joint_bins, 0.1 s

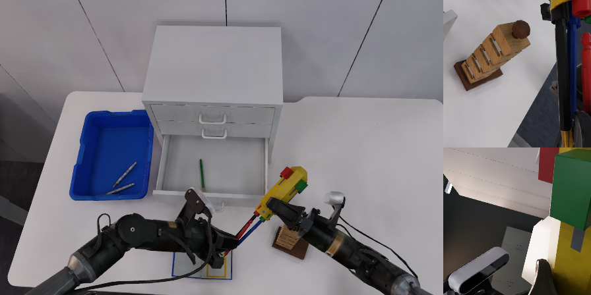R joints 27 67 -14 -35 -57 93, 225 -76 317, 55 83 6, 26 -10 -96, 44. L joints -39 67 -42 -63 43 41, 149 16 299, 6 -83 -56, -66 -45 60, 7. Camera 1 7 1014, 46 4 -89, 2 -100 -4

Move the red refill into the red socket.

128 128 128 128 128 128 0 129 128 128 128 128 128 0
